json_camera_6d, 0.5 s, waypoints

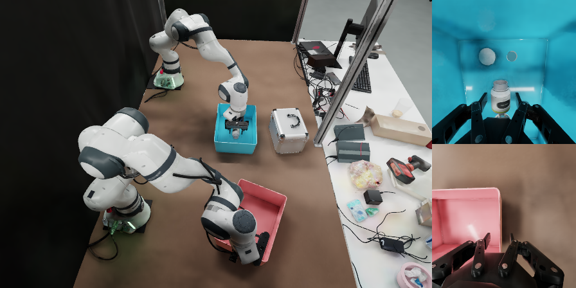R 90 428 1008, 2 58 82, -42 74 -52, 53. L 123 -71 1526, 0 62 79, -100 -6 5, 70. Camera 1180, 0 -62 -78
{"right": {"position": [0.090, 0.428, 1.008], "rotation": [0.905, 0.333, -0.264, -0.424, 0.745, -0.515], "gripper": 0.053}, "left": {"position": [0.123, -0.071, 1.526], "rotation": [-0.081, 0.784, -0.616, -0.997, -0.061, 0.052], "gripper": 0.070}}

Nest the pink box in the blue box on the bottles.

{"right": {"position": [0.097, 0.447, 1.032], "rotation": [0.906, 0.333, -0.262, -0.423, 0.746, -0.514], "gripper": 0.053}, "left": {"position": [0.123, -0.071, 1.526], "rotation": [-0.081, 0.784, -0.616, -0.997, -0.062, 0.052], "gripper": 0.070}}
